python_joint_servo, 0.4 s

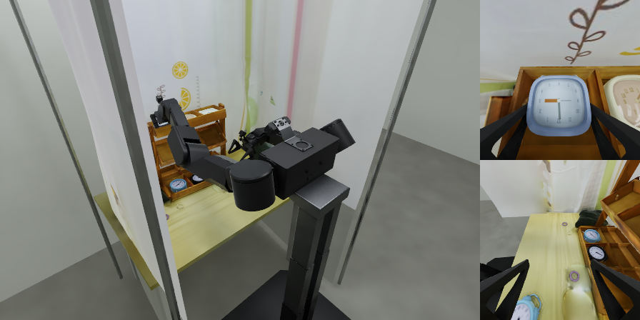R joints -41 32 32 -66 -53 73 36, 588 -132 232, 8 90 -42, 100 -9 0, 99. L joints 77 3 -25 32 22 9 -69, 864 95 384, 61 -7 -79, -11 -99 0, 89. Torso joints 40. Base. Camera -352 649 1045, 63 -54 -56, -65 -76 0
right.servo_j([-0.716, 0.555, 0.555, -1.146, -0.931, 1.281, 0.620])
right.gripper.move(0.099)
left.servo_j([1.343, 0.052, -0.428, 0.559, 0.376, 0.164, -1.203])
left.gripper.move(0.089)
torso.move(0.040)
base.move(0.000, 0.000, 0.000)

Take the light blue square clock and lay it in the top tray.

right.servo_j([-0.716, 0.553, 0.554, -1.146, -0.931, 1.282, 0.620])
right.gripper.move(0.100)
left.gripper.move(0.073)
